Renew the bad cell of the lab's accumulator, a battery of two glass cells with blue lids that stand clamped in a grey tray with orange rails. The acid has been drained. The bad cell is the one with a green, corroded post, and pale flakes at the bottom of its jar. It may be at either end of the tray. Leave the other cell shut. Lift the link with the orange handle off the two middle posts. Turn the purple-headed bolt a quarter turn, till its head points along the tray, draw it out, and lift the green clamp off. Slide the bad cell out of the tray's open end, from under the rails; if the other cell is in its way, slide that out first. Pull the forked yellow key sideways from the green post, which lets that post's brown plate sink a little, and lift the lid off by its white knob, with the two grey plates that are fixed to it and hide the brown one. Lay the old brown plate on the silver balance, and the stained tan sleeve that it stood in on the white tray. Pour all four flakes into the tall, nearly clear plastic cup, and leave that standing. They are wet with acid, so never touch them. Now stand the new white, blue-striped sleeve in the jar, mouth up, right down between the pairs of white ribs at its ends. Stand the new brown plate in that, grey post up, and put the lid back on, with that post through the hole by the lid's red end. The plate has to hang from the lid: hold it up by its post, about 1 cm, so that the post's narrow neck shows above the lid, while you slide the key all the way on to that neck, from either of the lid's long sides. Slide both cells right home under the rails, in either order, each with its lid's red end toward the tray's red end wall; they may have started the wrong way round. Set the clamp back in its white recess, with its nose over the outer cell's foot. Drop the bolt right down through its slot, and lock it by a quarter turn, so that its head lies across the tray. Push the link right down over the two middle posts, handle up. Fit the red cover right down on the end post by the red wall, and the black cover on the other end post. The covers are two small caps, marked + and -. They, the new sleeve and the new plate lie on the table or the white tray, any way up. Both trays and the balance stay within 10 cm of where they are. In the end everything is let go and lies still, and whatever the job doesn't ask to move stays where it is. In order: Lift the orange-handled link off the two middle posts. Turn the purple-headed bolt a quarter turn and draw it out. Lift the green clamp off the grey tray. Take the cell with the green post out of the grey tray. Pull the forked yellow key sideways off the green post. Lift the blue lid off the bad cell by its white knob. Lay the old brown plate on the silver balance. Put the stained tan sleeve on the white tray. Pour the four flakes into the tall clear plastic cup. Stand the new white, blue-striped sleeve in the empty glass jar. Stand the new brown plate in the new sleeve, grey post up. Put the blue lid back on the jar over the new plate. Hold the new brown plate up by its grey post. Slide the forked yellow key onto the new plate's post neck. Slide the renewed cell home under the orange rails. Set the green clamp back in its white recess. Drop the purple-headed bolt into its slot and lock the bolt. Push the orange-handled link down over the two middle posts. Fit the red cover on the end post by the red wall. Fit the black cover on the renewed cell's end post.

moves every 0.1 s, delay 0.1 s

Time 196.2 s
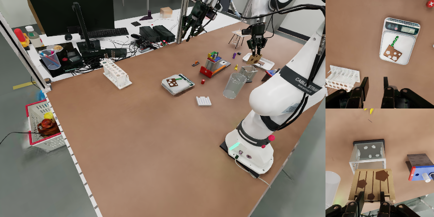C549 R675621485516585450598490515032e773513511 L543594458466594490574520436029e606502356

R532497541524511485490
R532501540525511486490
R533505540526512486490
R534509539526512487490
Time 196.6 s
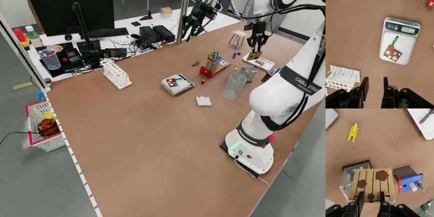C549 R679623494522592467597478503032e774512510 L543594458466594490574520436029e606502356

R534512539526513488490
R534513539526513489490
R533513540526513490490
R532513540527513491490
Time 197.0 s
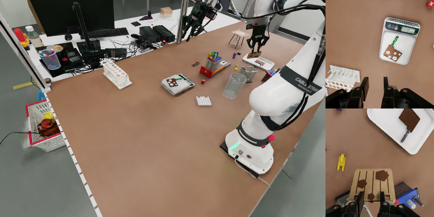C549 R685628505530595487594469485032e774512508 L543594458466594490574520436029e606502356

R531514540527512492490
R530514540527512493490
R529516540528512494490
R527516540528512495490
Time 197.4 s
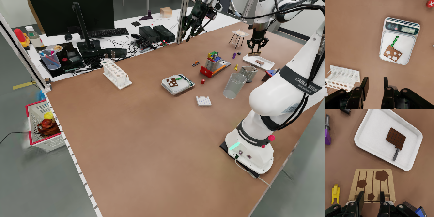C549 R693634516537592509588468464032e774512506 L543594458466594490574520436029e606502356

R526517540528512496490
R526517540528512497490
R525516541528511498490
R525516541529510499490
